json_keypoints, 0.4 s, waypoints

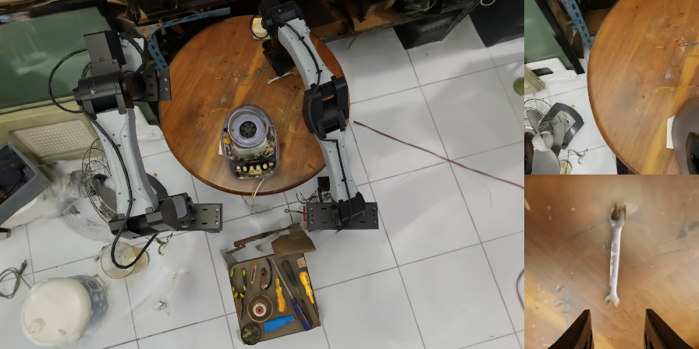R 440 -46 65, -4 3 -100, -87 -49 2, 34. L 284 272 306, 48 0 -88, 0 -100 0, 98. Camera -89 2 1104, 19 0 -98, -1 -100 0
{"right": {"points": [443.9, -48.9, 185.0, 463.3, -32.4, 64.6, 415.7, -58.8, 65.6]}, "left": {"points": [226.5, 272.6, 411.5, 283.9, 213.4, 306.2, 283.7, 331.5, 306.0]}}

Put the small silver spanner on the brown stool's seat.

{"right": {"points": [445.7, -48.9, 187.0, 468.7, -36.9, 66.7, 418.4, -59.9, 67.5]}, "left": {"points": [226.6, 272.5, 411.6, 283.9, 213.3, 306.4, 284.0, 331.0, 306.1]}}
